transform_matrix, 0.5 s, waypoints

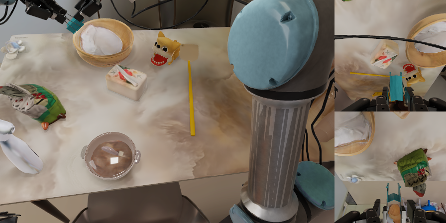R 573 128 320, -1 72 -69, -100 0 1, 48. L 569 180 313, 0 -71 -71, 100 0 0, 32. Camera -120 -1 748, 56 -15 -81, -16 -98 8
right matrix: -0.005 -1.000 -0.008 0.573 -0.691 -0.003 0.723 0.128 -0.723 0.009 -0.691 0.320; gripper: 0.048
left matrix: 0.003 1.000 0.001 0.569 0.707 -0.002 -0.707 0.180 -0.707 0.003 -0.707 0.313; gripper: 0.032

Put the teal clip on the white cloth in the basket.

right matrix: -0.005 -1.000 -0.008 0.571 -0.691 -0.003 0.723 0.138 -0.723 0.009 -0.691 0.308; gripper: 0.041
left matrix: 0.002 1.000 0.001 0.570 0.707 -0.001 -0.707 0.181 -0.707 0.002 -0.707 0.313; gripper: 0.031
